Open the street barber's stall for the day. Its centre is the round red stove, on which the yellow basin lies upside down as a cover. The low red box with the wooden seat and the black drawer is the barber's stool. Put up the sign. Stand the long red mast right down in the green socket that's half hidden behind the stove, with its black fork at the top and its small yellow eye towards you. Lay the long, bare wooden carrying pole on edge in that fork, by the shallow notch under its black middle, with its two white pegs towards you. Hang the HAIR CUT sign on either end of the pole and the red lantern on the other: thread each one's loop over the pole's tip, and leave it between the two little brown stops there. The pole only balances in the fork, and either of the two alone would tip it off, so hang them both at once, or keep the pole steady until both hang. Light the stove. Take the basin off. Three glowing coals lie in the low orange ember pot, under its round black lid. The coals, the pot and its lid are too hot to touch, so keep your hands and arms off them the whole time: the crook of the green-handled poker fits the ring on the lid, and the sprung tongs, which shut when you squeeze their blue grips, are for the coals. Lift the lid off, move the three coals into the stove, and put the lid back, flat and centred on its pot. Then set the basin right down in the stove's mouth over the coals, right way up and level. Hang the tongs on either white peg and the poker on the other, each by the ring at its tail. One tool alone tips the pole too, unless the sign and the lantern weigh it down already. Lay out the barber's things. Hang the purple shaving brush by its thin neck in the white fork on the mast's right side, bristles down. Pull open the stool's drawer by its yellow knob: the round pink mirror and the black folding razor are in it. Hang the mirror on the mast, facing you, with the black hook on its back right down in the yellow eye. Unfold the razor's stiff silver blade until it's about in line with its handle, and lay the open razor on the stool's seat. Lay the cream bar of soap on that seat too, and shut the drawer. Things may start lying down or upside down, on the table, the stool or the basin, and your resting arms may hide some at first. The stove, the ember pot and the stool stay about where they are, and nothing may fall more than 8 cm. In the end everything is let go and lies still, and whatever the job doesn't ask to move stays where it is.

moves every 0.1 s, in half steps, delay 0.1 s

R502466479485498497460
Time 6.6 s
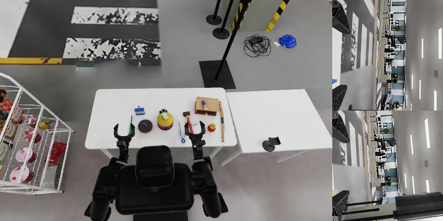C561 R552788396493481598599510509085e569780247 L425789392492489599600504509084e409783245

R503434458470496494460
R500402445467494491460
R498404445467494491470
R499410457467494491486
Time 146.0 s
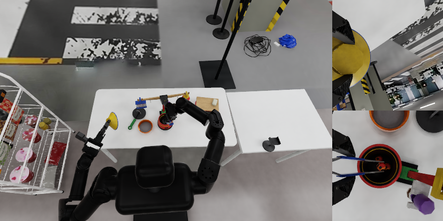C561 R505816401492598516592501539036e569733347 L394792392520526594554416511054e382766245

R498516498
R498516498
R498512498
R500506498
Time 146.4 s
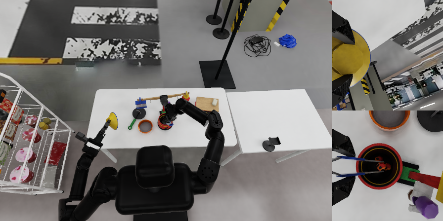C561 R505819401492598516592501539036e568734347 L394792392520526594554416511054e382766245

hold
hold
hold
R498500498498500500509
hold
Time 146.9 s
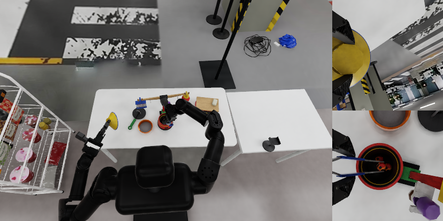C561 R505819401492598516592502539036e568734347 L394792392520526594554416511054e382766245

hold
hold
hold
hold
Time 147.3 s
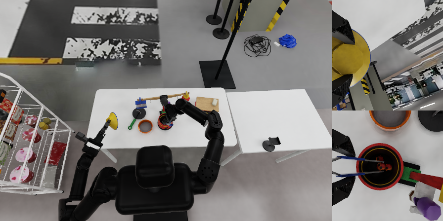C561 R505819401492598515592502539036e568734347 L394792392520526594554416511054e382766245

hold
R500452502
R500406502500498498500
R505418515505482493500
R510458516508468490500
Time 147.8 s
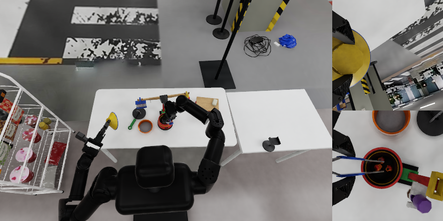C561 R505809400492599514591501542036e568729348 L394792392520526594554416511054e382766245

R509484512506462489500
R509486512504462489500
R505484513504464489500
R505484513506466489500
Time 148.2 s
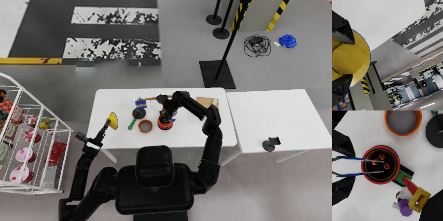C561 R507806403497599516576492565037e563724350 L394792392520526594554416511054e382766245

R503486512506464490500e491464506
R502486510504462491500e501454504
R511486512507460486500
R512488510505462487500
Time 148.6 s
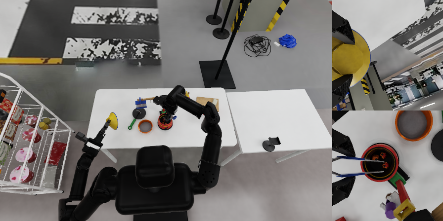C561 R508803405499598519556484582037e560718351 L394792392520526594554416511054e382766245

R510490506506462489500
R513490512507462486500e507436494
R512492508505462487500e505432493
R519488512507462484500
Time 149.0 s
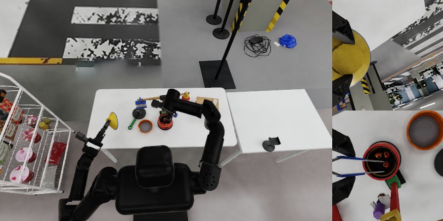C561 R509801407501597523530478593037e562709351 L394792392520526594554416511054e382766245

R517490511505462487500
R514492509505462487500
R517492511505462487500
R514492509503462487500
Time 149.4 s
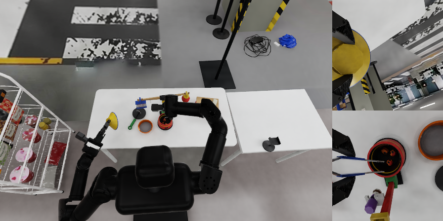C561 R511799409503596527501473596037e563700349 L394792392520526594554416511054e382766245

R516494509504464489500
R514494509506464489500
R514496509505464487500
R512494510503462487500
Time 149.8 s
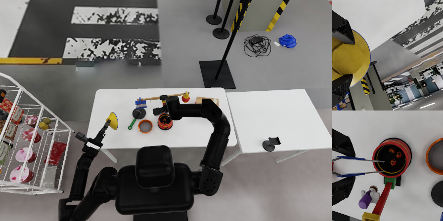C561 R514798412503595531473471592037e565693347 L394792392520526594554416511054e382766245

R514496509504462489500
R516498509506464489500
R516500509503464487500
R514500509503464487500
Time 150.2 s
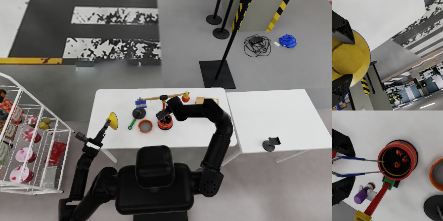C561 R515797414502593536444472578037e567689344 L394792392520526594554416511054e382766245

R517498513506464489500e518494490
R517500513504464489500e521496491
R514502509504464489500
R515500513504464489500
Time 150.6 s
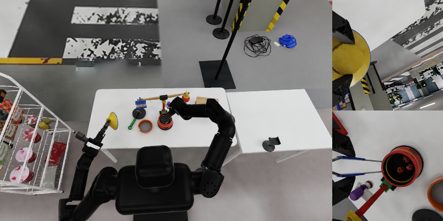C561 R517797416500592539425474561037e570687343 L394792392520526594554416511054e382766245

R515500513504464489500
R516498515506466489500
R513500514506464489500
R513500514504464489500
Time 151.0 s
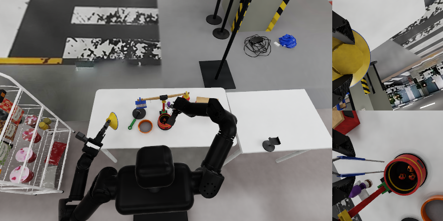C561 R520797419497591542410480538037e571685342 L394792392520526594554416511054e382766245

R515500513504464489500
R514498515506464489500
R513500514506464489500
R511500512504466489500e502502500
